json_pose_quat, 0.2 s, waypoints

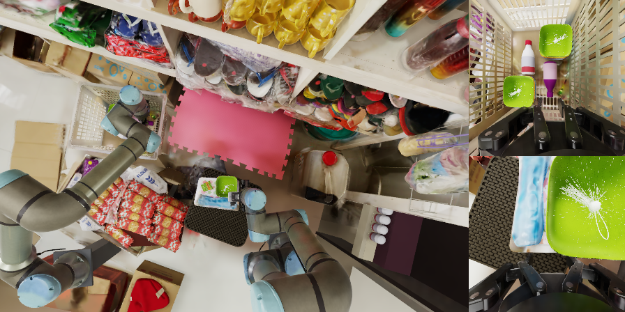R 259 -302 371, 0 9 -100, 100 -7 0, 76. L 661 137 351, -7 10 -99, 97 -22 -9, 37. Camera 366 -223 1629, 6 -4 -100, -8 -100 4
{"right": {"position": [0.259, -0.302, 0.371], "rotation": [0.031, -0.731, -0.681, -0.032], "gripper": 0.076}, "left": {"position": [0.661, 0.137, 0.351], "rotation": [0.060, -0.781, -0.622, -0.005], "gripper": 0.037}}

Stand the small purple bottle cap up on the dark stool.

{"right": {"rotation": [0.030, -0.731, -0.681, -0.031], "gripper": 0.075}, "left": {"position": [0.660, 0.140, 0.343], "rotation": [0.062, -0.781, -0.621, -0.005], "gripper": 0.036}}
